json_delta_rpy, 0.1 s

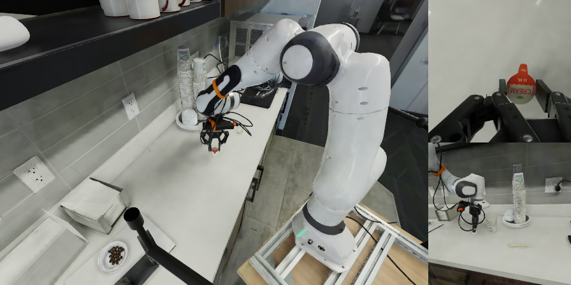R 518 50 70, -21 15 -97, 56 83 1, 35. Camera -32 501 758, 57 -47 -67, -63 -78 0

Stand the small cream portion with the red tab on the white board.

{}
